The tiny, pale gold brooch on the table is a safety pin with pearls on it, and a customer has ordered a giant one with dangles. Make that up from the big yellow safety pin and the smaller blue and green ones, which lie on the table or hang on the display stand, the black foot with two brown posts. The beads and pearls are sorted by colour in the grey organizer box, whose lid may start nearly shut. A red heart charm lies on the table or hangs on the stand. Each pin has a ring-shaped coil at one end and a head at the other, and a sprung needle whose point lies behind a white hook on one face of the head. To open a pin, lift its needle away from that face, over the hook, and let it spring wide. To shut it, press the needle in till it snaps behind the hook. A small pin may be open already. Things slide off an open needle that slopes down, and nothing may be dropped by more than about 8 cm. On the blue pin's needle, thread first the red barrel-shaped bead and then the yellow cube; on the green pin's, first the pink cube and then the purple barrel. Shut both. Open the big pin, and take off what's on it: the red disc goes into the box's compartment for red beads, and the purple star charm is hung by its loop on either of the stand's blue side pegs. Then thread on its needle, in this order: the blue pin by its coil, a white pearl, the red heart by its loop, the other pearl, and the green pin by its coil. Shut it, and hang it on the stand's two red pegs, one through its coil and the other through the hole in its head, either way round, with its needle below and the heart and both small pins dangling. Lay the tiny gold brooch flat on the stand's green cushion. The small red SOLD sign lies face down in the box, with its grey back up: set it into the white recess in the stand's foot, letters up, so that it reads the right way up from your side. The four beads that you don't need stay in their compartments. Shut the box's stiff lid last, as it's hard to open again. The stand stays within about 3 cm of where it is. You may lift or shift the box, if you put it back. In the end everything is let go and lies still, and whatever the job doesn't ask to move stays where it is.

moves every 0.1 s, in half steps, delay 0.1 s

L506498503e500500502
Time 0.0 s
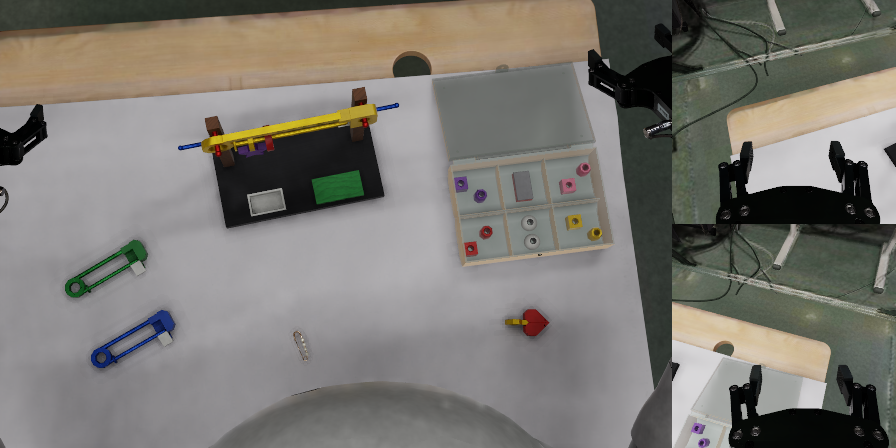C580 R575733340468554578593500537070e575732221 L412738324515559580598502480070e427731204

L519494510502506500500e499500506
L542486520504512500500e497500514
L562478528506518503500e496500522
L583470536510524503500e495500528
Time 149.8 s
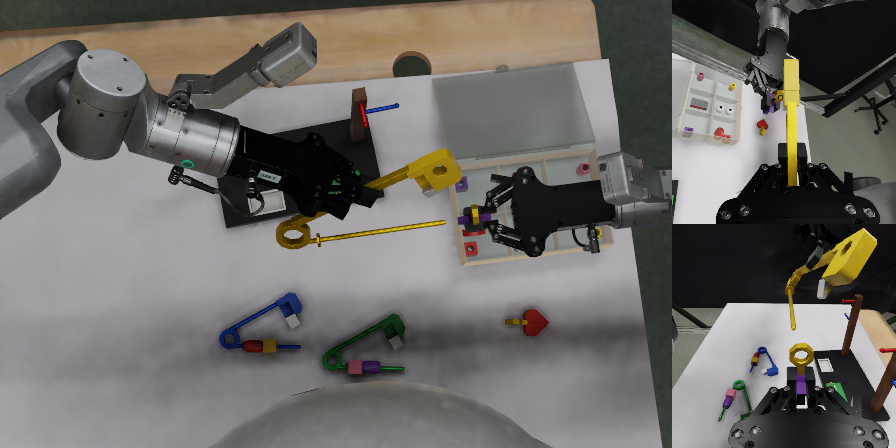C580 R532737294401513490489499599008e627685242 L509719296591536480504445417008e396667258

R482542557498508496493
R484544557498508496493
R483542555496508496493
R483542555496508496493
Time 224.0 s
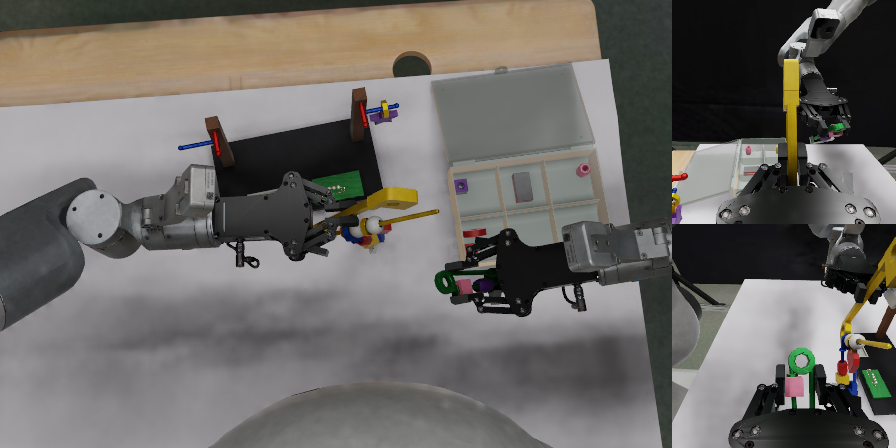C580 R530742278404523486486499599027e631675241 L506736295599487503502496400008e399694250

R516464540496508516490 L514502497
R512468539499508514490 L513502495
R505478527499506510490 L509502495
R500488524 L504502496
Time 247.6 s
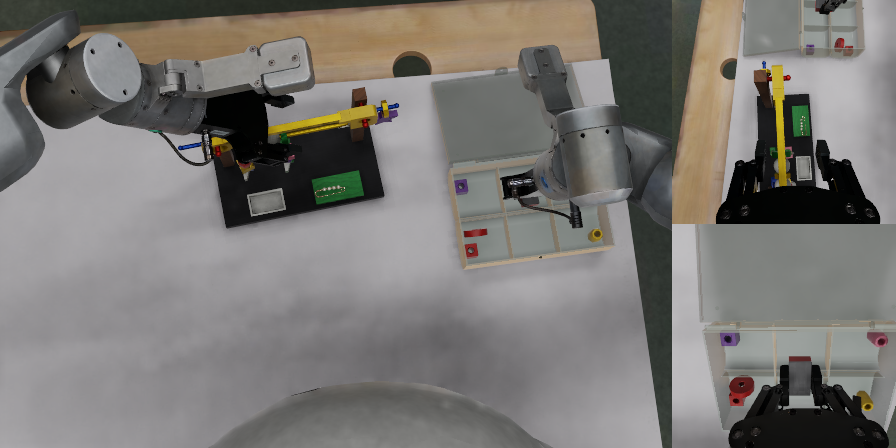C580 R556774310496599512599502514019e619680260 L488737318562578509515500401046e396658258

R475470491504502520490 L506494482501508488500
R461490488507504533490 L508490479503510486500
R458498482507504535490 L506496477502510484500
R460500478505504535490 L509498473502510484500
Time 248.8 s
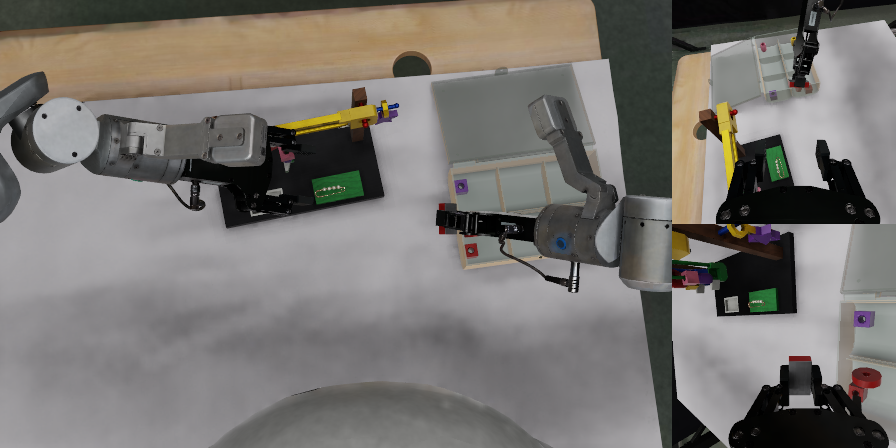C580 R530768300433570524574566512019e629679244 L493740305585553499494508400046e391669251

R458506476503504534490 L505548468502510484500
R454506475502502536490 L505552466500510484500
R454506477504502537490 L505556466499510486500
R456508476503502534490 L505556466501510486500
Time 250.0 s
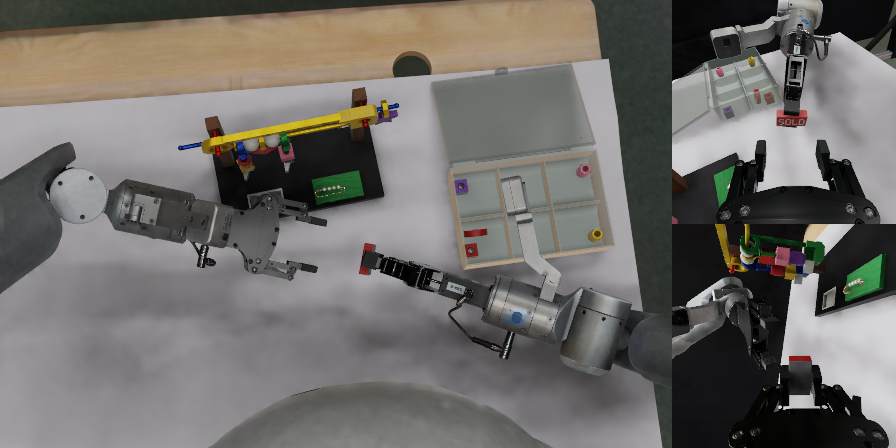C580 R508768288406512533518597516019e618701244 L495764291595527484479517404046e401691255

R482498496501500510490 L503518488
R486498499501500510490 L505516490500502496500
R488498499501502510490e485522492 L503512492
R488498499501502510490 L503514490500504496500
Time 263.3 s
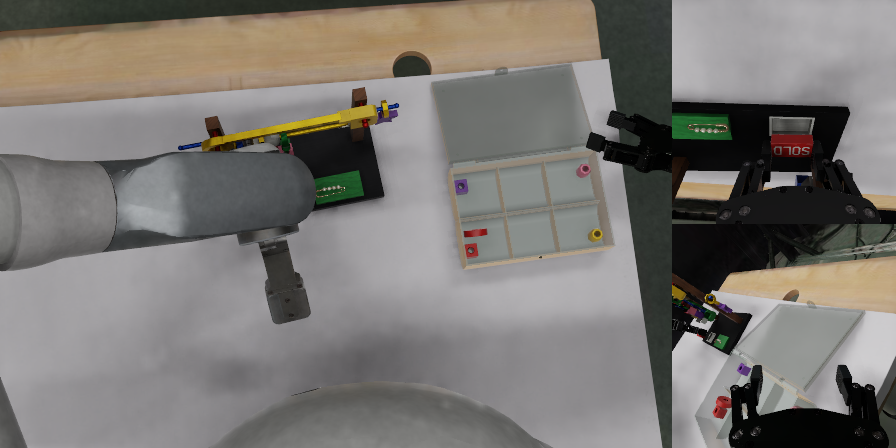C580 R579773329416531544553564555068e620695246 L479779309494597522403500476035e424663277

R506506505 L494508503504506502490e490518495
L496504500e488518495
L496502498
L498500500
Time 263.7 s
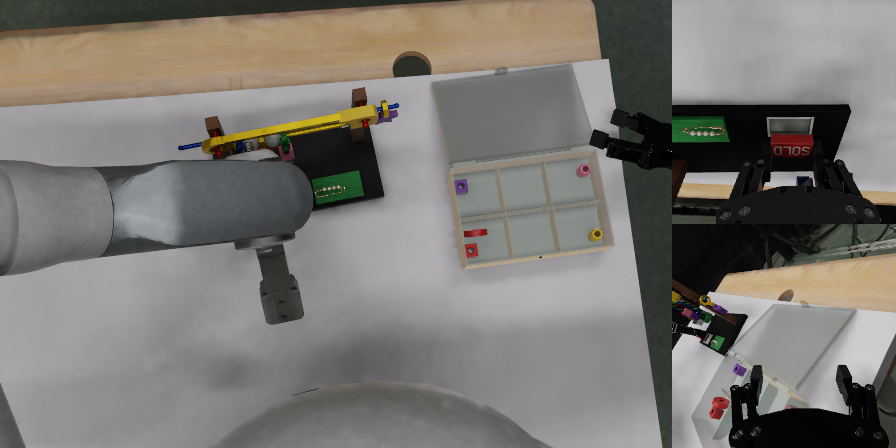C580 R580774330416532545554565554068e620696247 L478780310494597524402499479035e423665276

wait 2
L500504500502498498490
L502506500504496496490
L502510498
L500514498
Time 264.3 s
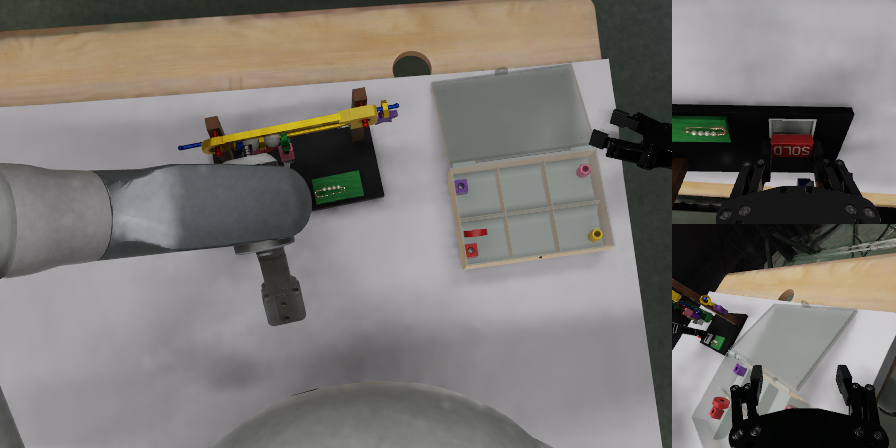C580 R580774330416532544553565554068e620696247 L479780310495597525402501478035e422666276

L498512500e492522495
L496512500e490524495
L498514498
L498512500
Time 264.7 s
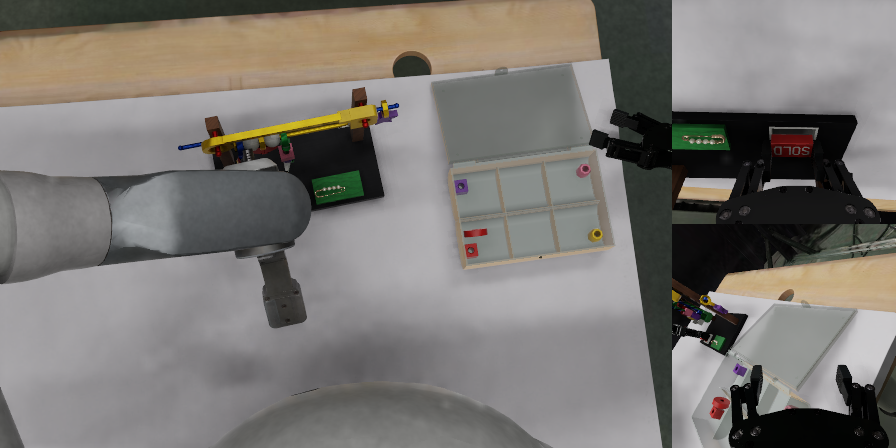C580 R580774330416532544553565554068e620696247 L479783309495597525402501478035e422669275

L500506502
hold
hold
hold
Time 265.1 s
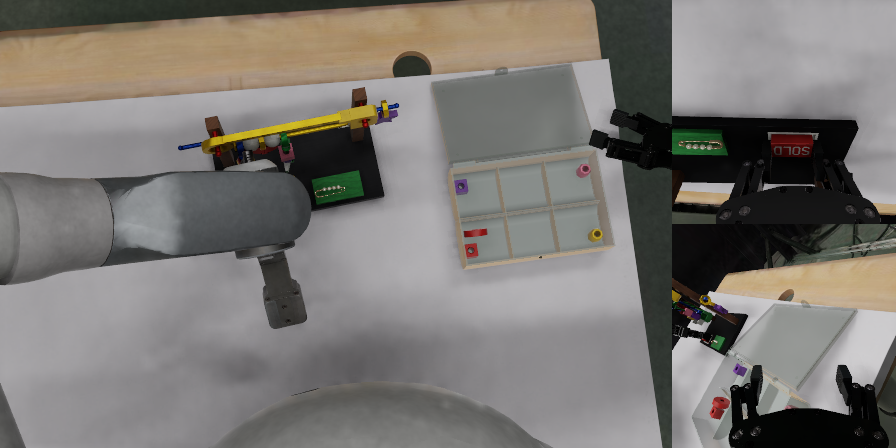C580 R580774330416532544553565554068e620696247 L479784309495597525403501478035e422670275

L498500502500500500514
L498500502500500500511
L500500500500500500510
hold
hold
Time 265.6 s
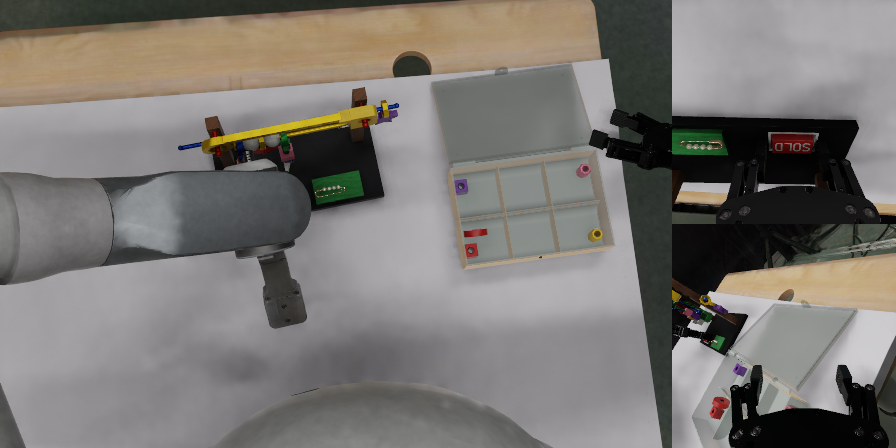C580 R580774330416532544553565554068e620696247 L479784309495597525403501478045e422670275

hold
hold
L507466491498496498473
L516434479495492493473
L538446486491482485481
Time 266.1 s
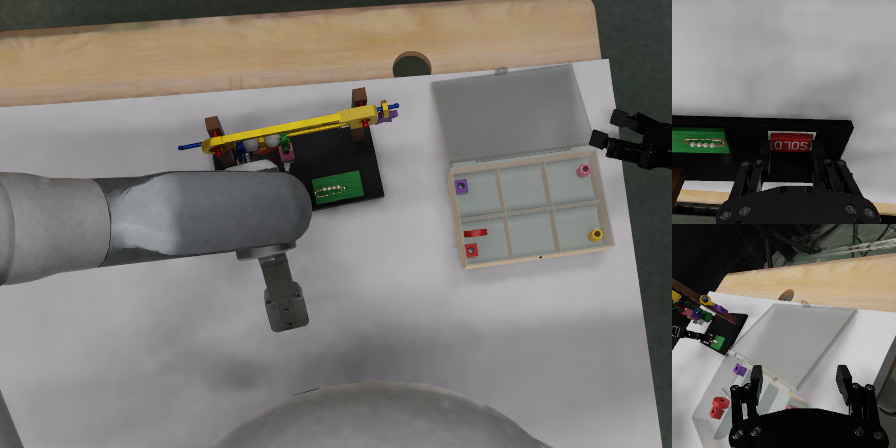C580 R580774330416532544553565554068e620696247 L479780307496597523403502476030e421669275

L551476491488474479500
L556494487486472477500
L556498485484470476500
L556498485484470478500
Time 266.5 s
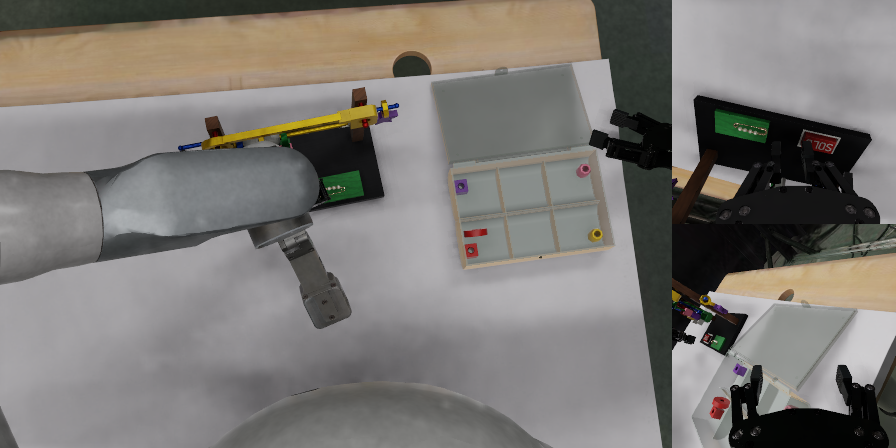C580 R580774330416532544553565554068e620696247 L490775304507599515410512458019e419670274

L556498487484472478500
L558498486484472476500
L558500486484470476500
L556500485484470476500
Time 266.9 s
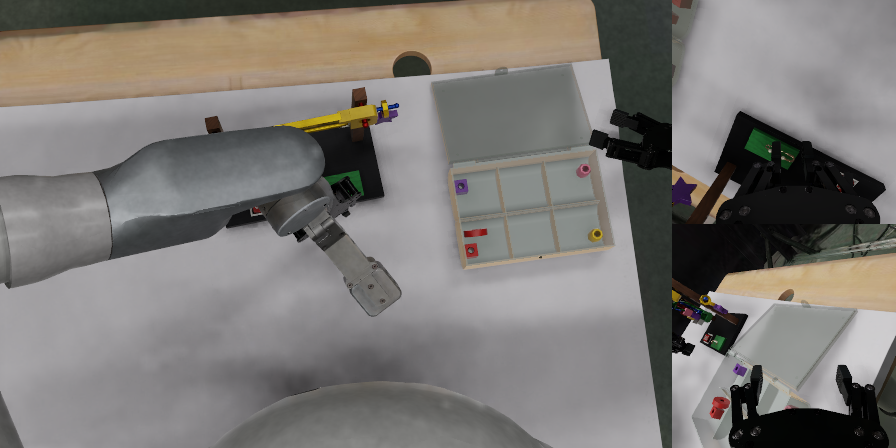C580 R580774330416532544553565554068e620696247 L501774301521598506423520439019e419676273

L556498485484470476500
L554498485484470478500
L554500485484470478500
L556500485484472476500
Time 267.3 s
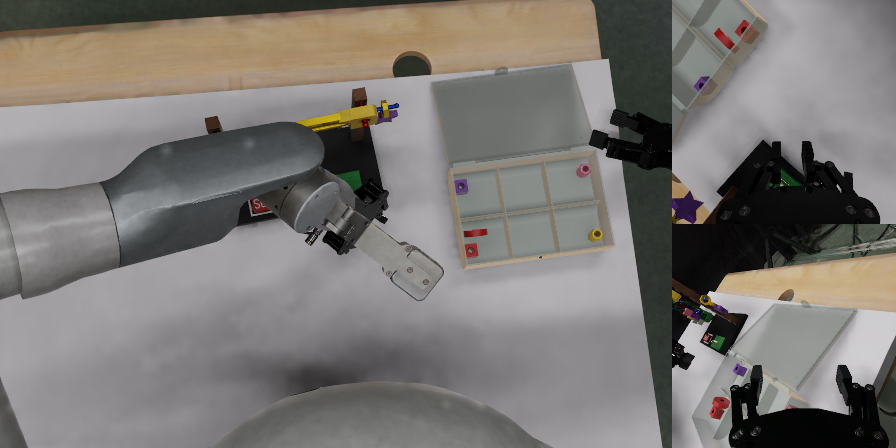C580 R580774330416532544553565554068e620696247 L513774299535593502442523422019e420684271

L556500483484472476500
L556500483484470476500
L556498483482470476500
L554500483482472478500
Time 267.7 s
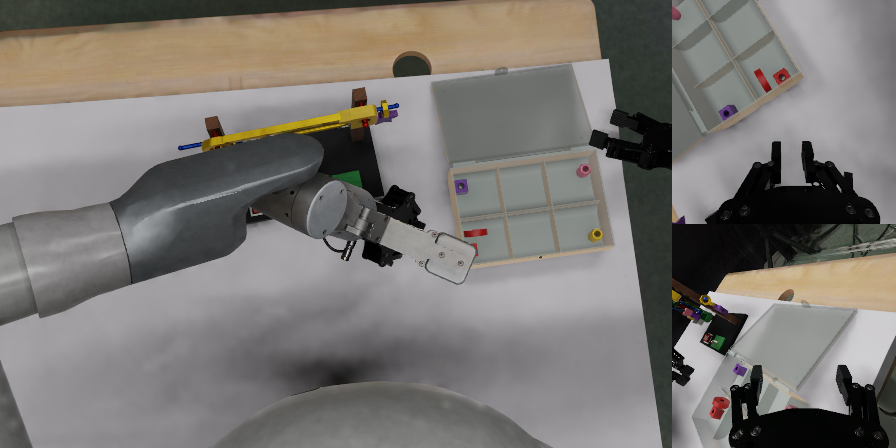C580 R580774330416532544553565554068e620696247 L524773296551586501464522409019e420693267

L556500483484472478500
L556498481484470476500
L556498479482470476500
L534500485487484487500
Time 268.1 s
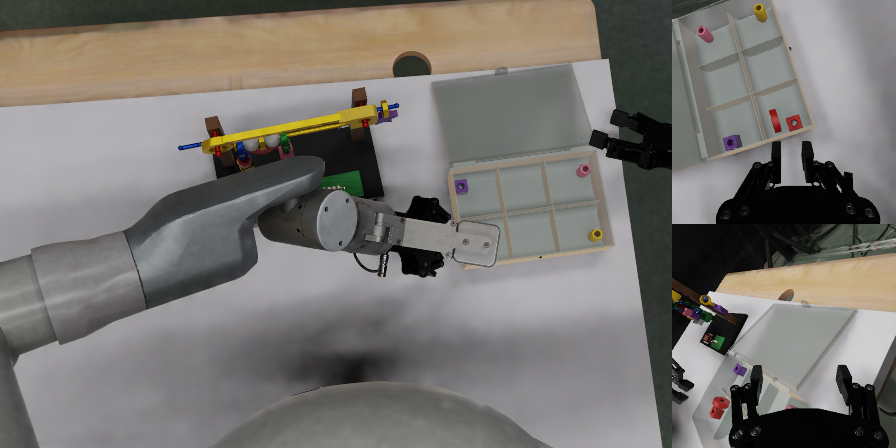C580 R580774330416532544553565554068e620696247 L535772294564577504488516402019e422703262

L531500487489486489500
L533498495491482485500
L536500485489484485500
L519502490493490491500
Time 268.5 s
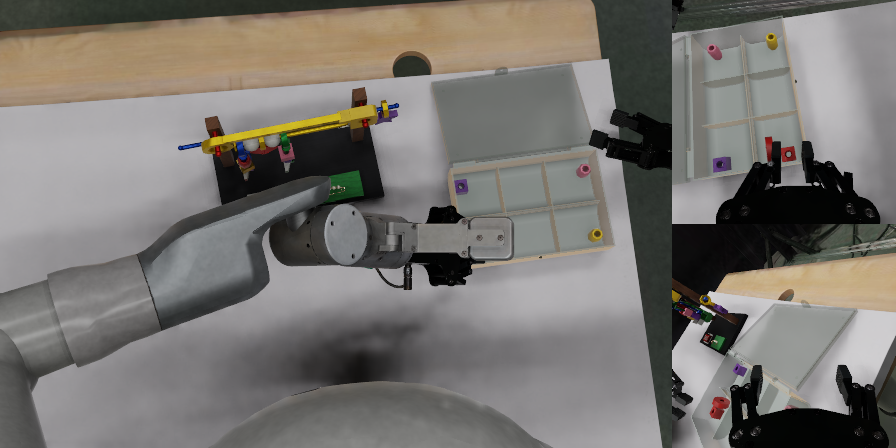C580 R580774330416532544553565554068e620696247 L542772292570571507500510400019e424709257

L517500494495492493500
L518498498495490493500
L519498496495490493500
L515500495495492493500
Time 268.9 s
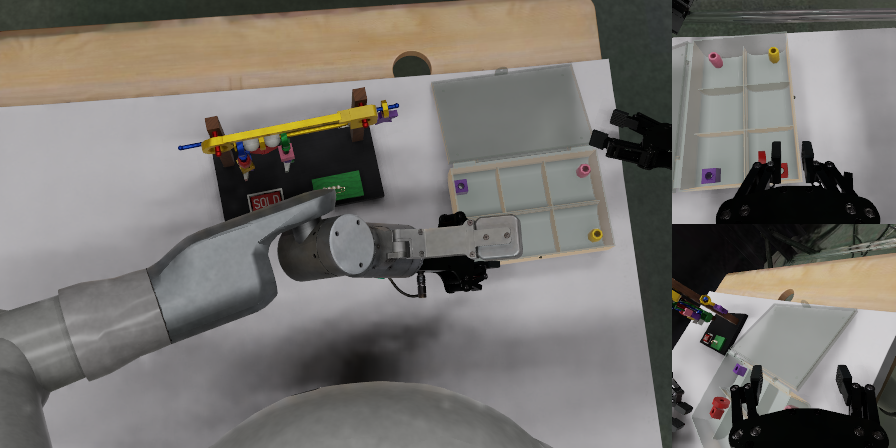C580 R580774330416532544553565554068e620696247 L546772291573567509508506400019e426713254

L513500495495494493500
L512498497497494494500
L514498497496492496500
L512498497496494496500
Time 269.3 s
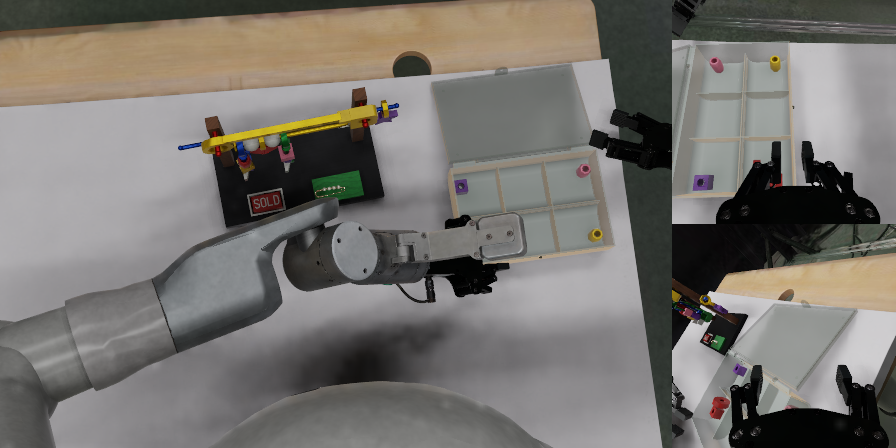C580 R580774330416532544553565554068e620696247 L549772290575565511513502401019e427715252

L506498497
hold
hold
hold
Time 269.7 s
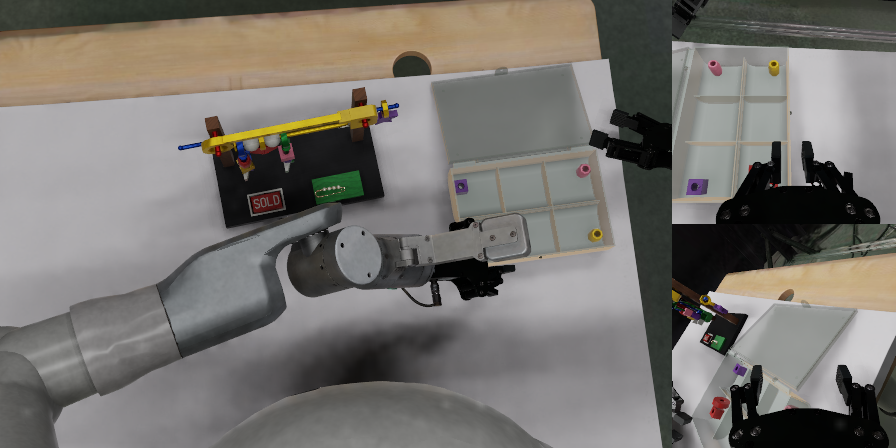C580 R580774330416532544553565554068e619696247 L550772289576564512514501401019e428716251

R486512497500502500500 L500512502
R474522495 L498524502
R473522493 L498524498
R478514496498502500500 L499520494498502500500
R480512496 L500516496
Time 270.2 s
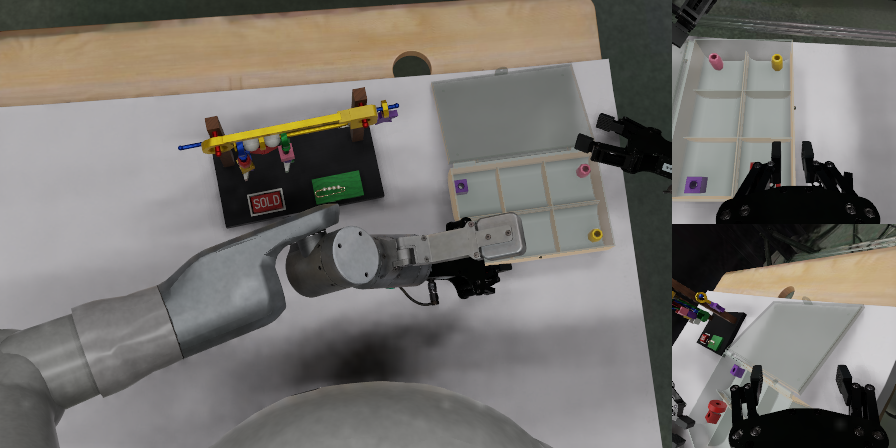C580 R576777329417532545554565554068e619698247 L549775290577563512515501401019e428717251

R482508494 L498518498
R488508495 L502512496
R488504497 L500512496
R486502497 L500512496
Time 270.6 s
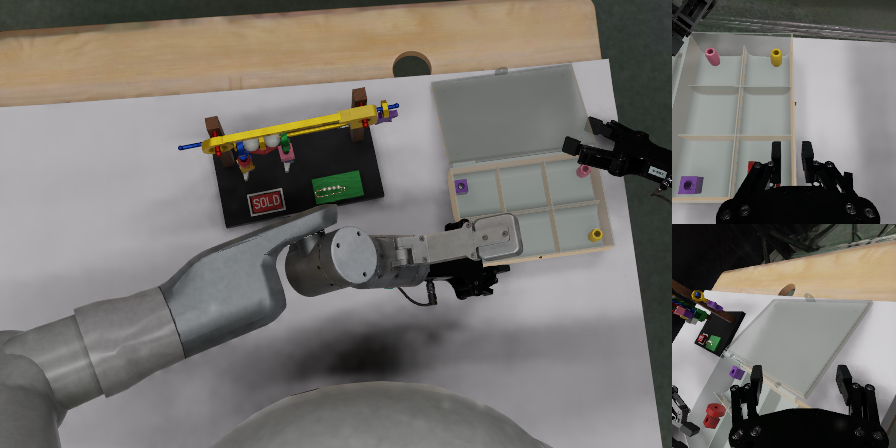C580 R573778329417533545555565553068e619698246 L549777290577563511515500401019e429717250

R486502497 L500514496
R490502497 L503512494
R494500497 L502510496
L500506496500502502482
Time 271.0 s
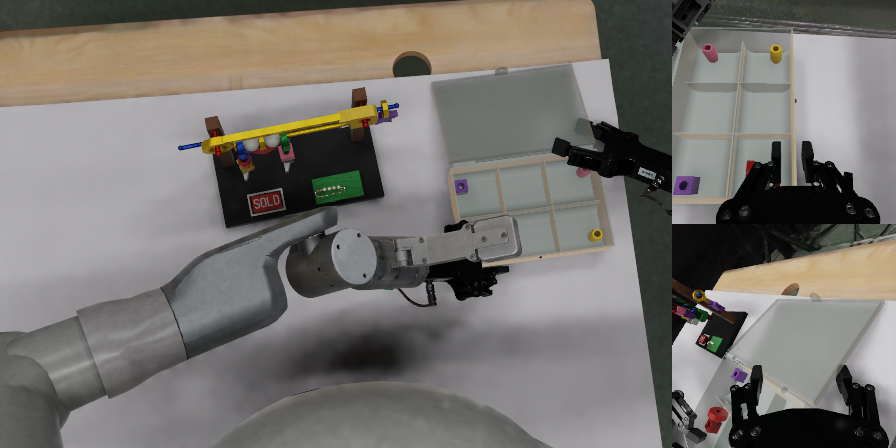C580 R570778328417532545554565553068e619698246 L549779290577563511515500401019e429718250

L500504496500502502482
L500502498502502500490
hold
hold
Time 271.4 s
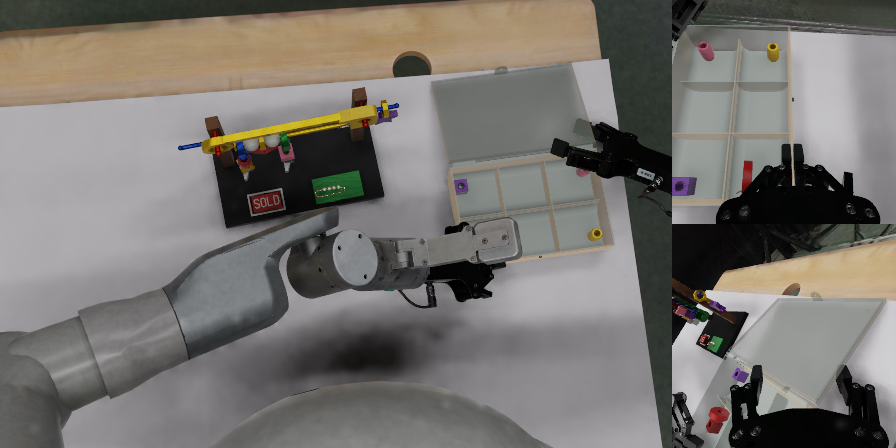C580 R570778328417533545554565553068e619698246 L550780290577563511514500401002e429718250

hold
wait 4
R493488525502496500500
R489474553504492502500
R487474551504492502500
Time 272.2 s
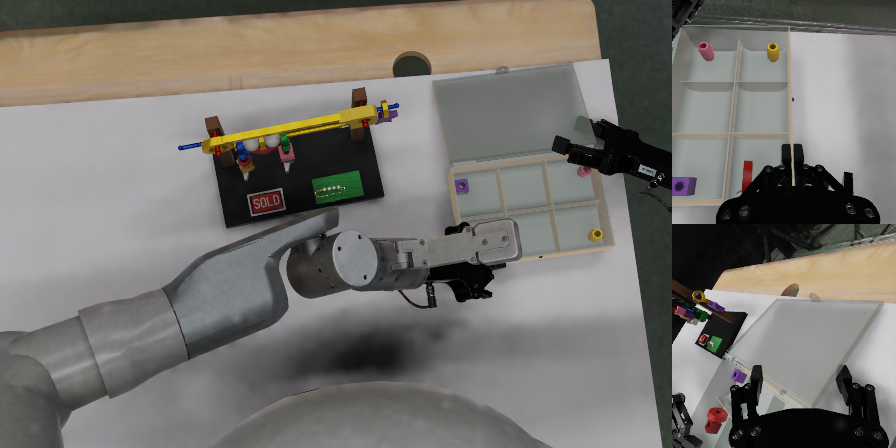C580 R570778330416533544554565554068e618698247 L550780290577563511514501401002e429718250

R487464549506492503500
R485454549504490502500
R486458543504494502500
R491448525506494503500
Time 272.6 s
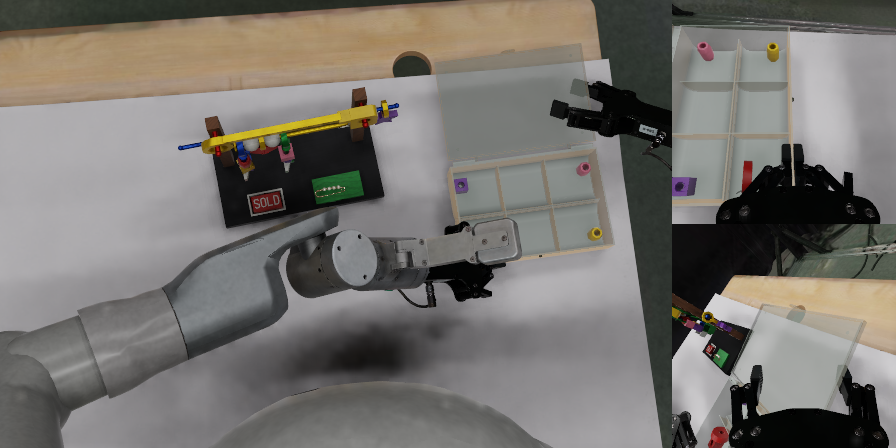C580 R568771340413530540549565558069e613698254 L549780290577563511514501401002e429718250

R495436512504490502500
R497448510504492502500
R501450492504492502500
R503444468504488502500
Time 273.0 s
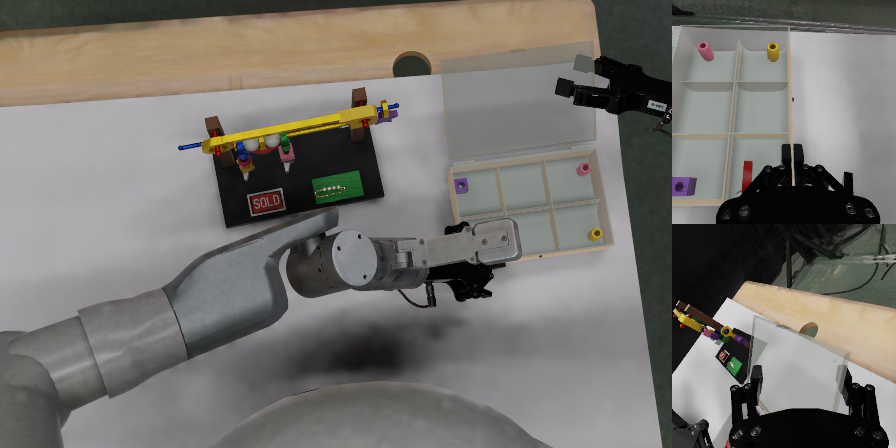C580 R567761341411528536545564562069e616694255 L549780290577563511513501401002e429718250

R507452475504492502500
R507458469502494502500
R507454454502492502500
R508466463502494500500
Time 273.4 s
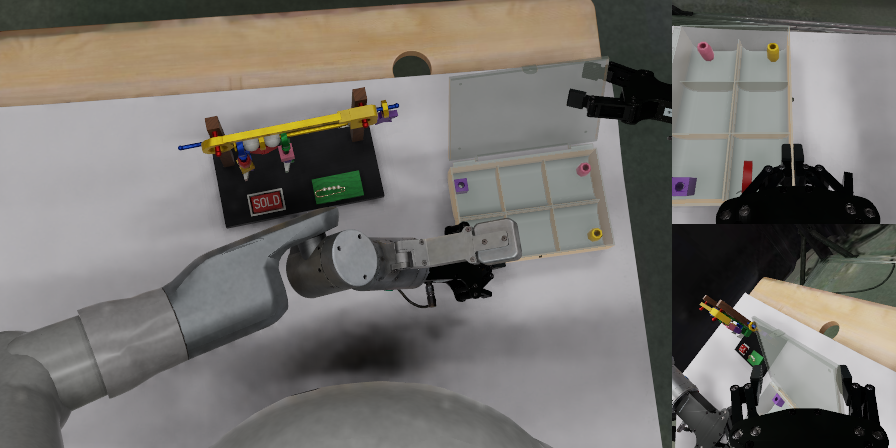C580 R568752335409526531541563566069e622688250 L549780290577563511513501401002e429718250

R506472458498500496500
R504472444495504491500
R507478450495502493500
R505488446493502493500
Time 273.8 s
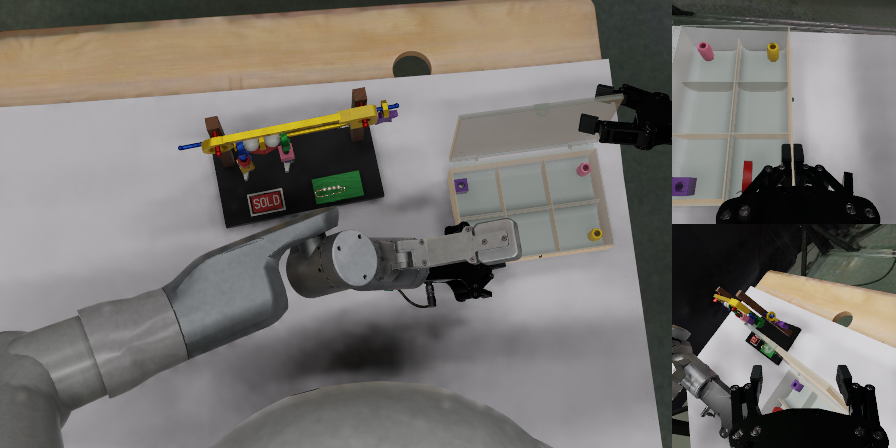C580 R569746326410530531543563565069e629680241 L549780290577563511513501401002e429718250

R504492436491506489500
R505496446493504491500
R506508444495504493500
R504518436493506491500
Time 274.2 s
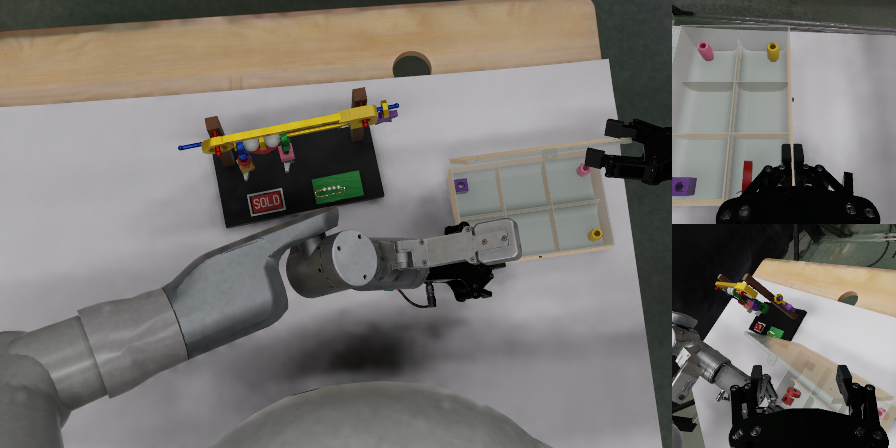C580 R570744316413536533549563561069e634671233 L549780290577563511513501401002e429718250

R505518446493504491500
R505524450493504491500 L500500500500500500515
R504536444493506491500 L500500500500500500515
R503532452493504493500 L500500500500500500512
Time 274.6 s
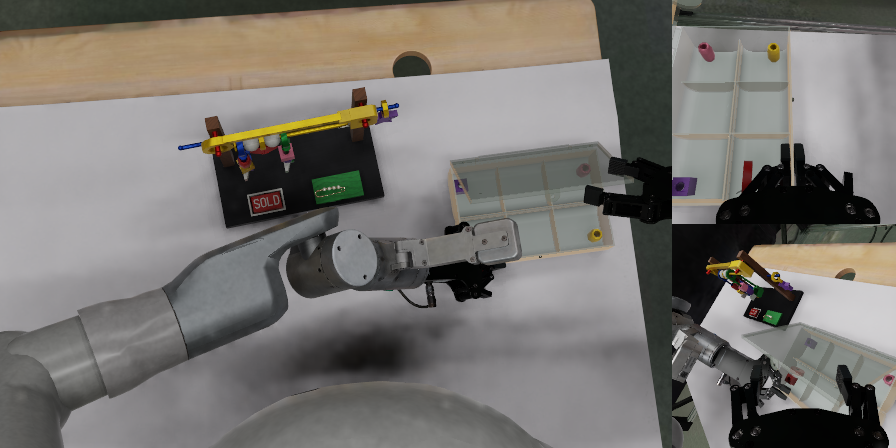C580 R571749305417543535555562556069e635664228 L549780290577563511513501401008e429717250

R500514478 L499480486
R500502496 L499462474
L499462454
L498474440
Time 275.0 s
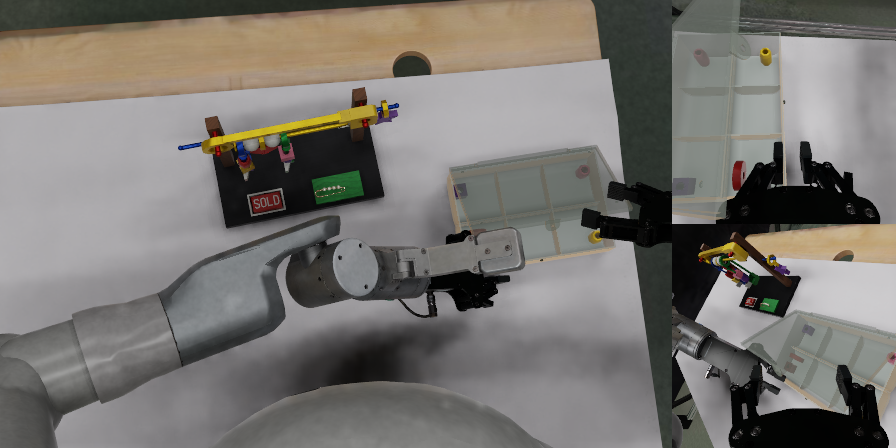C580 R571751301418545535557562554069e635662226 L549776286576564511513501401015e427717249

L498486441
R502526482496504496500 L497494470
R503546468493506491500 L499498494
R499544466491504493500
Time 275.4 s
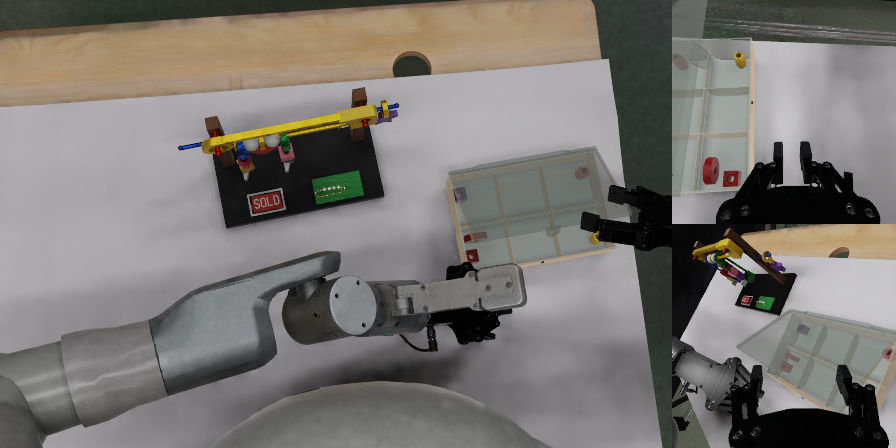C580 R571755300420548536560561552069e635662226 L549773277577563511513500401015e424719246

R500536478494504495500
R499534486496504496500
R497532488496502496500
R497526492496502496500
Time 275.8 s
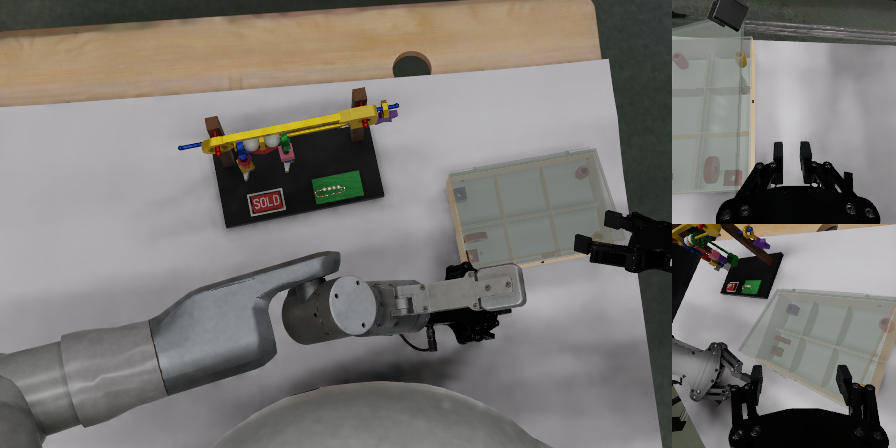C580 R572762295423552536564561548069e635663226 L549773277577563511513501401015e424719246

R499520494
R497516494
R498514496498500498500
R498514498
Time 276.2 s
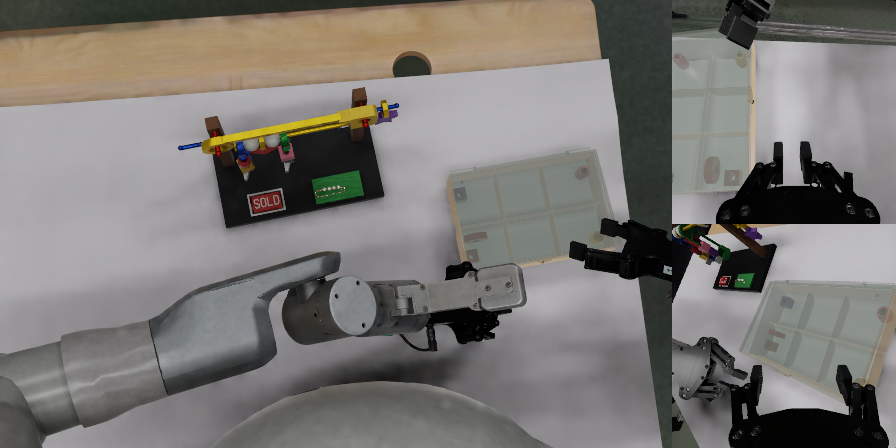C580 R572766294424554536565560546069e635664227 L549773277577563511513501401015e424719246

R498510500
R498510498498502500500
R498512498
R496510500
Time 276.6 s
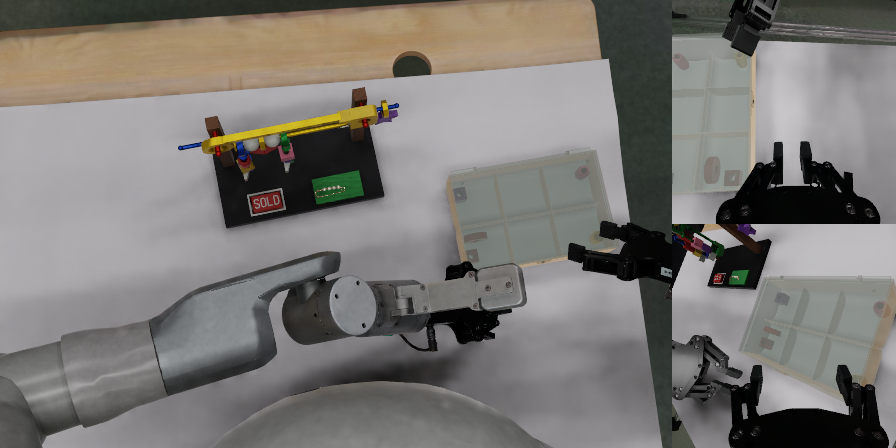C580 R572768294425555536566560545069e635665227 L549773277577563511513501401015e424719246

R498506500
R500504498
R500504498
R500504498
R500504498
R500504498
R500504498
R500504498
R500504498
R500504498
R500504498
R500504498
R500504498
R511480493
R523458486
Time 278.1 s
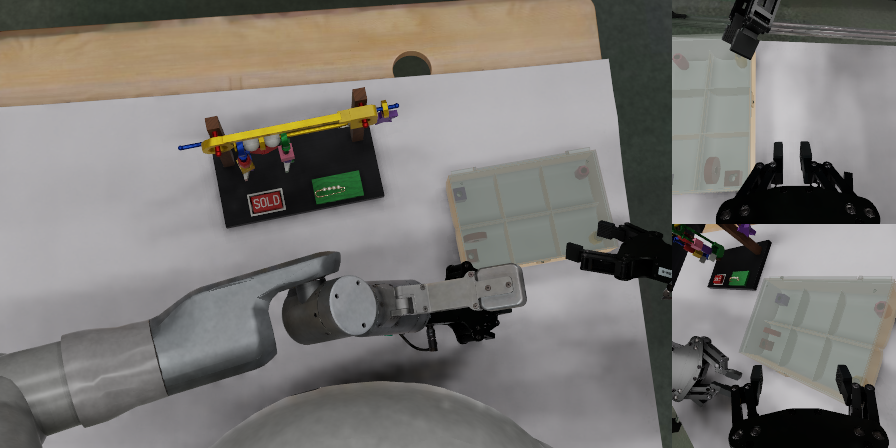C580 R572768294425555536566560545068e635665227 L549773277577563511513501401015e423718245

R527450491 L473500485
R520454496 L447500471
R516456498 L431506463
R510468501 L452506473
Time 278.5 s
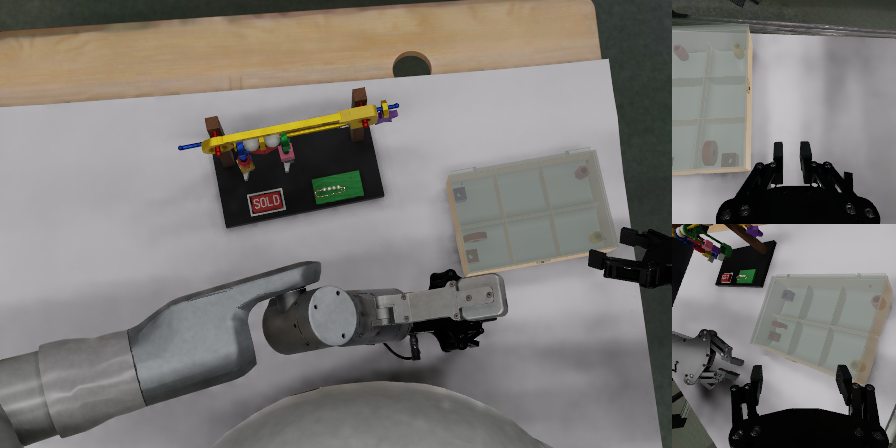C580 R576760291425556536566560544068e636658223 L543772274577563511514501401015e418717243

R510468499 L453506471
R511460493 L443502466
R517458492 L436508461
R511468495 L453506471
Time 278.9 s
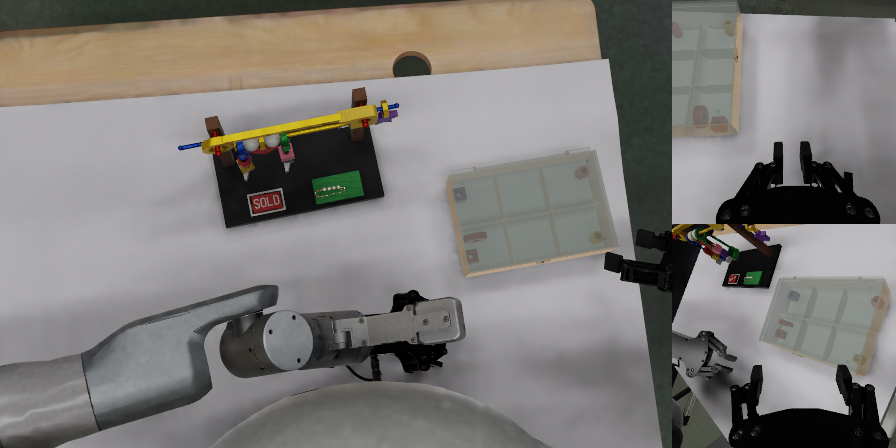C580 R579754289425556536566560544068e635652221 L532773268577563511513501401015e408714237

R508472497 L460506476
R506472499 L464502476
R508474499 L466504479
R504478500 L472504481
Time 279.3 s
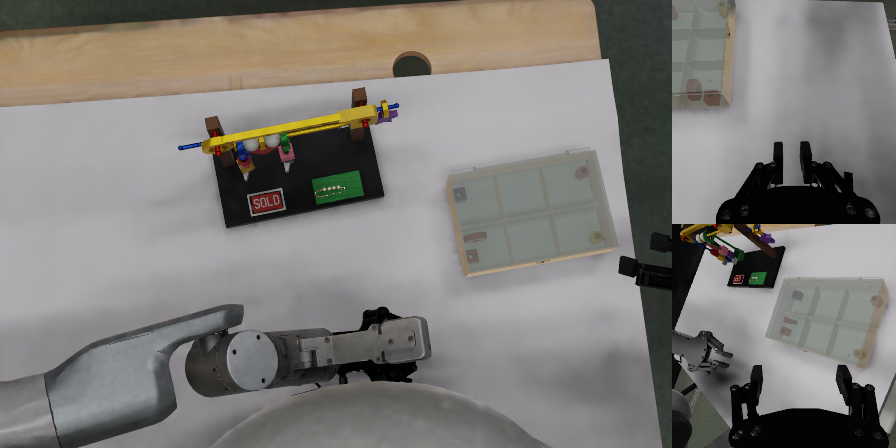C580 R581749287425556536566560544068e635648218 L525773264577563511514501401015e401710233

R504482500 L477504486
R502484500 L481504486
R502486502 L485502488
R500486502 L487502489
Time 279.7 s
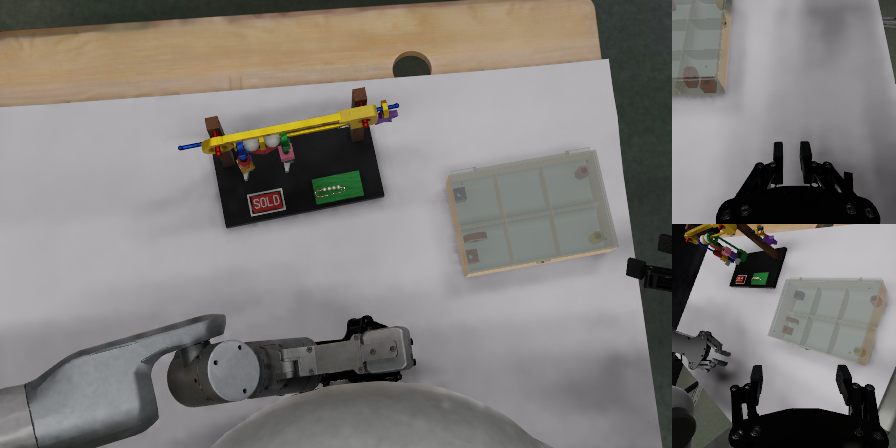C580 R582747286425556536566560544068e634645217 L521773262577563511514501401015e398708230

R500486502 L487502489
R502486502 L487504489
R502488502 L487504491
R500490504 L493502493
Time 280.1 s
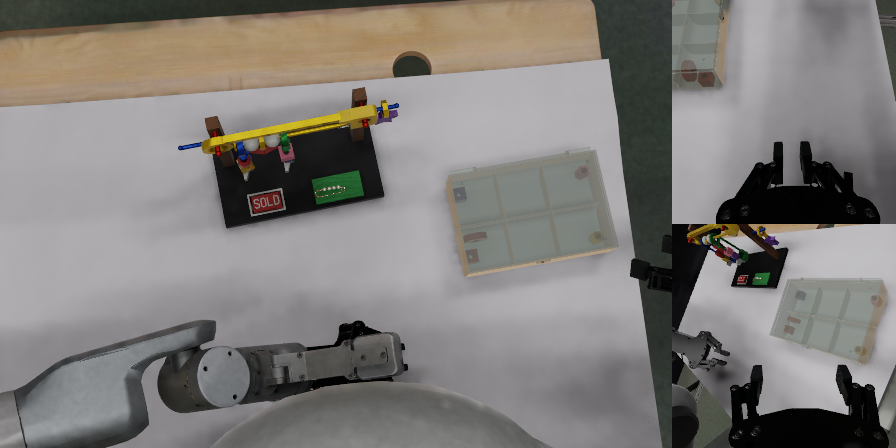C580 R583746286425556536566560544068e634644216 L519773260577563511514501401015e396707229

R498492504 L496502496
R498492504 L498502496
R498494504 L498504496
R498494504 L498504496
R498494504 L498502496
R498494504 L498502496
R498494504 L498502496
R498494504 L498504496
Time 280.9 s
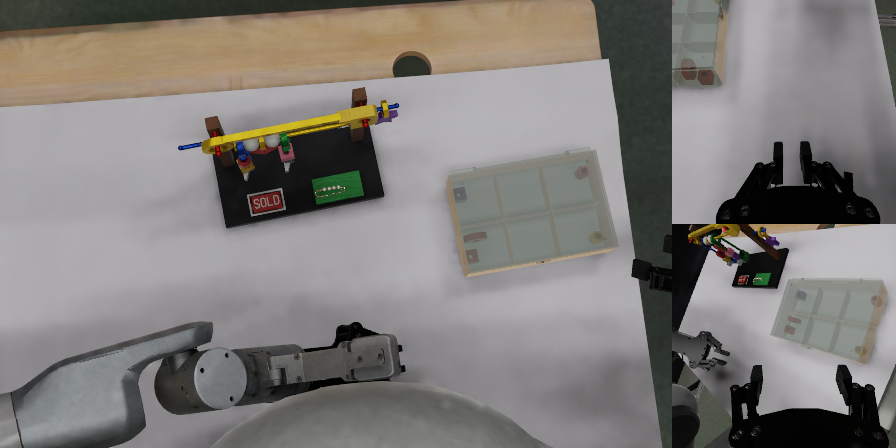C580 R583745286425556536566560544068e634644216 L518773260577563511514501401015e396706229

R500496502 L498504496
hold
hold
hold
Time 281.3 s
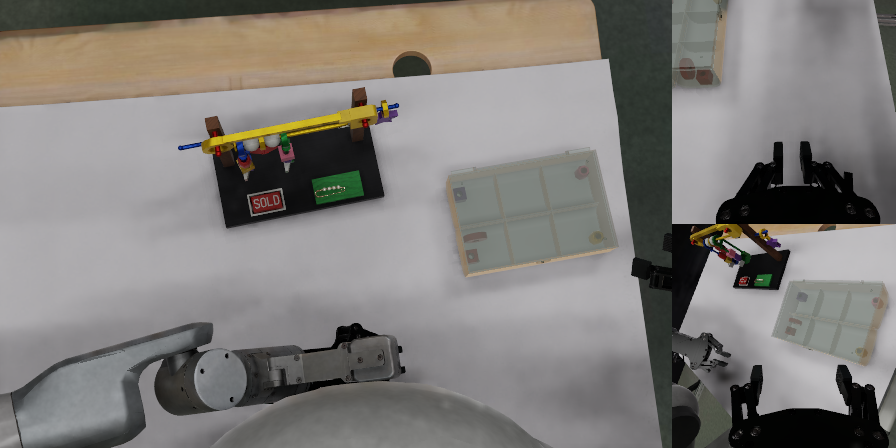C580 R583745286425556536566560545068e634644216 L518773260577563511513501401015e396706229

hold
hold
hold
hold
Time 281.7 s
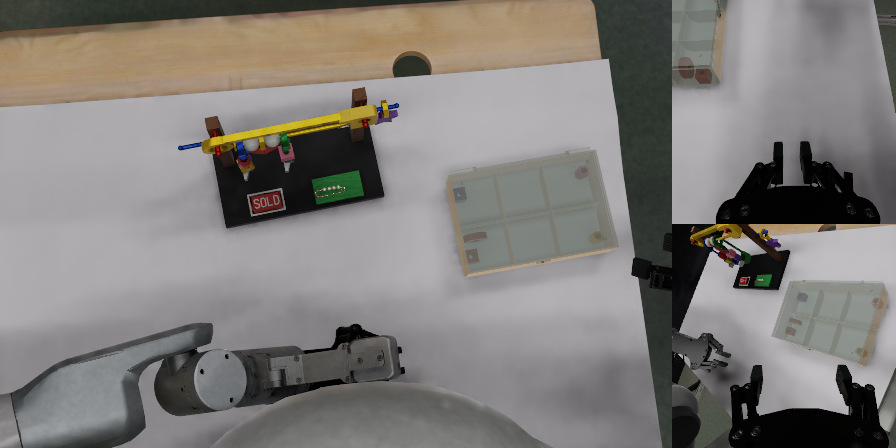C580 R583745286425555536566560545068e634644216 L518773260577563511513501401015e396706229

hold
hold
hold
hold
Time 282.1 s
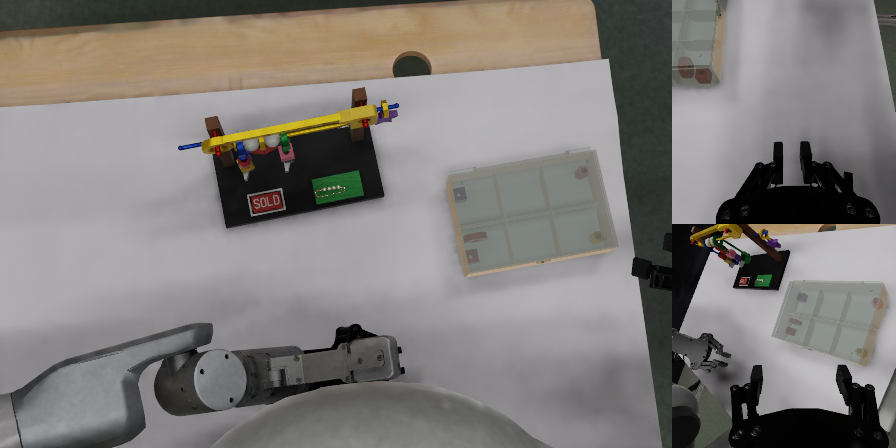C580 R583744286425555536566560545068e634644216 L518773260577563511513501401015e396706229

hold
hold
hold
hold
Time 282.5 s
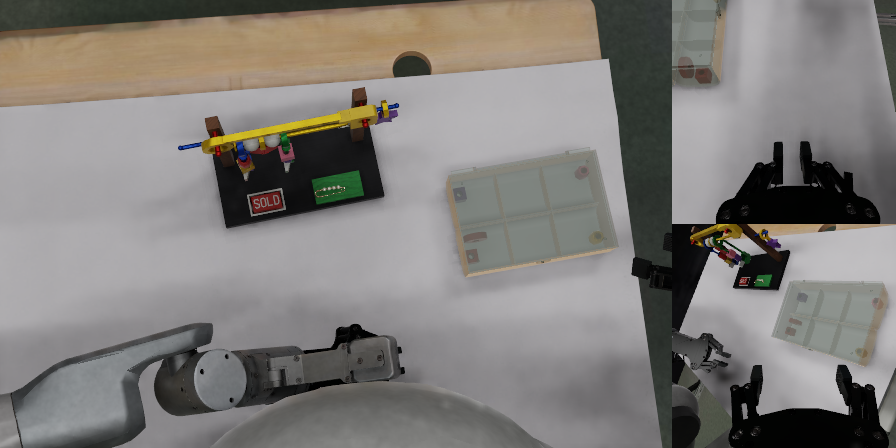C580 R583744286425555536566560545068e634644216 L518773259577563511513501401015e396706229

done
